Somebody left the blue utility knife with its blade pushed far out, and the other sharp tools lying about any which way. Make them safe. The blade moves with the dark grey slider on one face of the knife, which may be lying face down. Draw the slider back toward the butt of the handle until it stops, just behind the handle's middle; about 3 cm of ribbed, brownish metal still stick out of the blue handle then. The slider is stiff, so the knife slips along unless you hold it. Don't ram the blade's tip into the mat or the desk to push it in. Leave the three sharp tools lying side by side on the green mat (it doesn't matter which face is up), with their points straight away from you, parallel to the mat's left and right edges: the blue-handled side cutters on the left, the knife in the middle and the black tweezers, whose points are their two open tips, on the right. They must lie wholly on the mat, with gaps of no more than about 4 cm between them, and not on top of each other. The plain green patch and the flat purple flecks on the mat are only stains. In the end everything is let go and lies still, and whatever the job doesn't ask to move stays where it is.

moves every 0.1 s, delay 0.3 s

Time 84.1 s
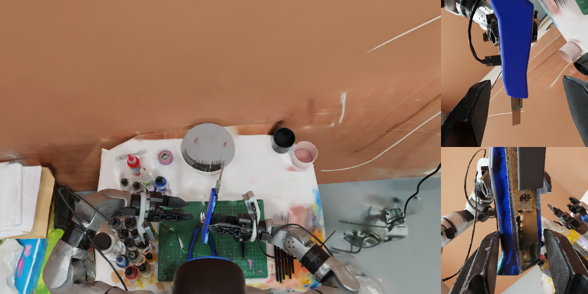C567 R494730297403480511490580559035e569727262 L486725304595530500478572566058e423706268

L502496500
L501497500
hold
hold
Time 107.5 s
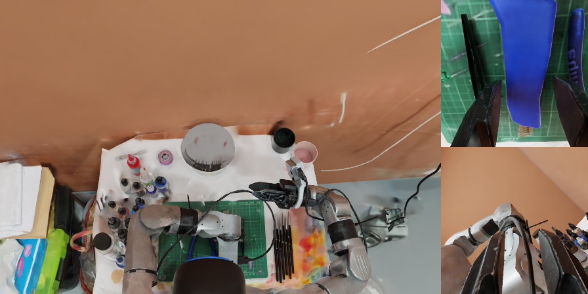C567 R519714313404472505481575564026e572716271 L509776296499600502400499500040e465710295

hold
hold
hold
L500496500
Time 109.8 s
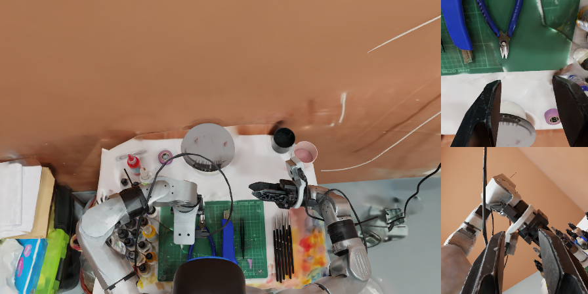C567 R519714313404472505481575564026e572716271 L484746307499600502400499502040e443689289

hold
hold
hold
hold
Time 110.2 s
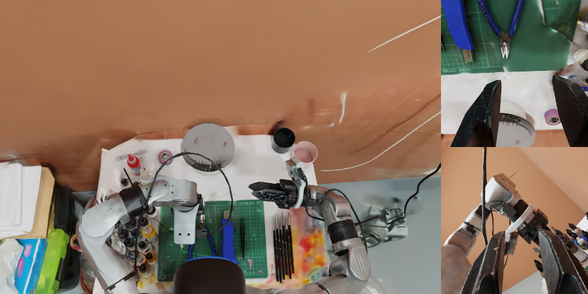C567 R519714313404472505481575564026e572716271 L484745307499600501400499501040e443688289

hold
hold
hold
hold
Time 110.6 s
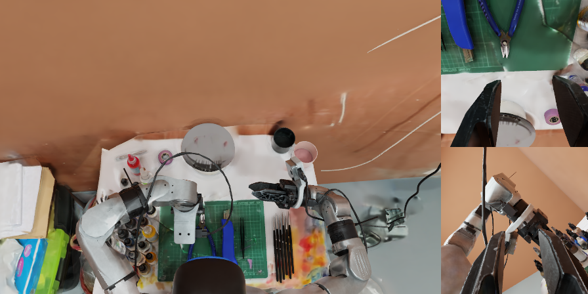C567 R519714313404472505481575564026e572716271 L484745307499600501400499501040e443688289

hold
hold
hold
hold
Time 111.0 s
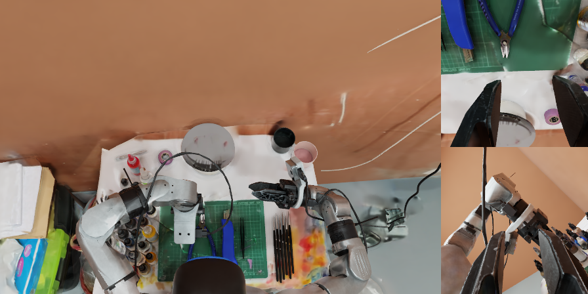C567 R519714313404472505481575564026e572716271 L484745307499600501400499501040e443688289

hold
hold
hold
hold
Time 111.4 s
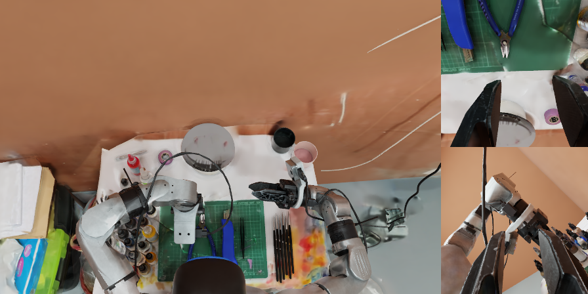C567 R519714313404472505481575564026e572716271 L484745307499600501400499501040e443688289

done
